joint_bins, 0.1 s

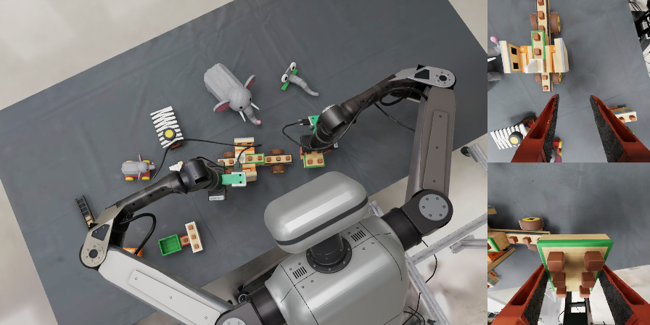R joints 30 132 -40 -10 -83 116, 282 -185 131, -6 12 -99, -42 -91 -9, 63. L joints -38 144 -50 2 75 24, 331 111 174, -6 -25 -97, -89 45 -6, 44. Camera 151 139 1281, 18 -10 -98, -49 -87 0

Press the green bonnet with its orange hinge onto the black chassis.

130 131 127 129 128 128 131 128 128 128 128 128 128 118
